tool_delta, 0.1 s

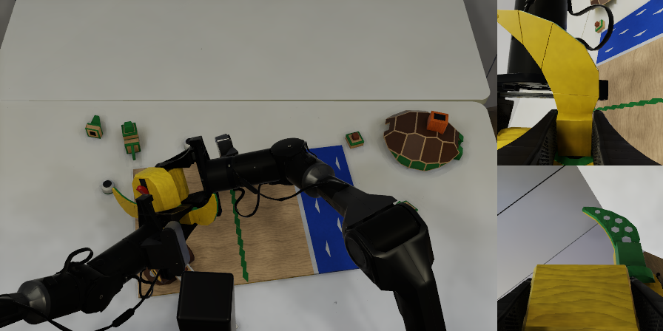R -141 889 589, -97 25 -4, 23 80 -56, 60. L -103 883 517, 59 34 73, 23 80 -56, 22. Camera 1082, 0 82 58, 100 0 0

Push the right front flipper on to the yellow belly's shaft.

R498499500500499499460 L492498498501497498478
